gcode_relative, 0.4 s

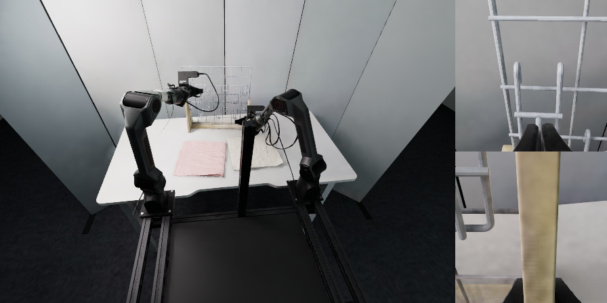R 475 -149 88, 91 -11 -41, -12 -99 1, 11. L 503 175 276, 94 -6 -33, -7 -100 0, 2. Camera -487 81 780, 71 -8 -70, -11 -99 0

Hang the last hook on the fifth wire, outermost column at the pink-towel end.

T1 G91 G1 X0.0 Y0.0 Z0.0 A0.0 B0.0 C0.0 S0.0
T2 G91 G1 X6.5 Y-1.4 Z-4.1 A0.0 B0.0 C0.0 S0.0
